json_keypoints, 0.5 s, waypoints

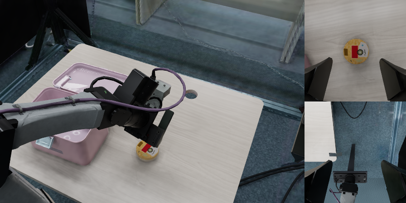R 272 -271 304, 46 1 -89, 0 -100 -1, 87. L 331 123 107, 62 -11 -77, -18 -98 0, 87. Camera -120 -113 771, 62 30 -73, 44 -90 0
{"right": {"points": [216.0, -271.4, 410.5, 271.9, -217.1, 304.7, 271.5, -324.1, 303.7]}, "left": {"points": [256.3, 136.2, 199.8, 321.6, 70.1, 106.9, 340.3, 175.4, 106.8]}}

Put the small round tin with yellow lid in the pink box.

{"right": {"points": [266.5, -234.5, 379.9, 325.4, -162.5, 287.2, 324.7, -267.5, 266.8]}, "left": {"points": [258.4, 134.4, 135.2, 323.6, 68.2, 42.3, 342.6, 173.5, 42.2]}}
